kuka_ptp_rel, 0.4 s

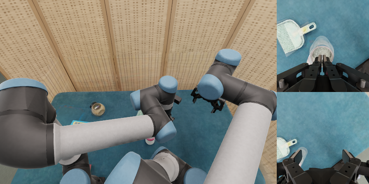R joints -219 -117 115 -88 -90 3, 314 -335 326, -1 -1 -100, -67 -74 1, 85. L joints -248 -89 110 -112 -90 -26, 301 -139 218, 0 0 -100, -67 -74 0, 3. Camera -98 -31 910, 66 2 -75, 0 -100 -3

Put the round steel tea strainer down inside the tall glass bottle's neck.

L: PTP_REL {A1 0.02, A2 0.37, A3 0.68, A4 -1.05, A5 0.00, A6 0.02}
L: GRIP(0.0)
